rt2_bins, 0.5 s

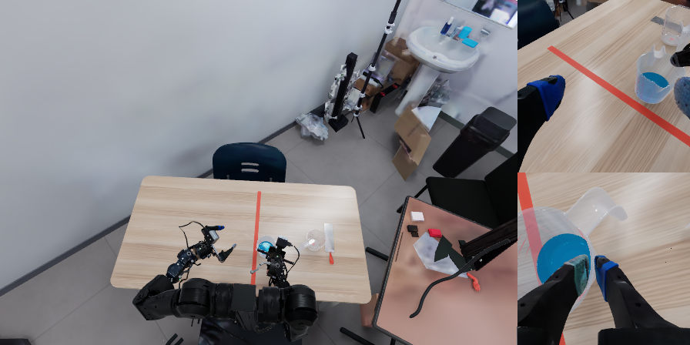R 282 -96 83, 65 -4 -76, -25 -96 -16, 4. L 286 112 202, 60 -75 -27, -78 -63 0, 90. Camera -118 -34 1354, 54 3 -84, 6 -100 1

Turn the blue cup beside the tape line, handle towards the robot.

0 129 128 129 128 127 128 170 128 128 128 128 128 128 1
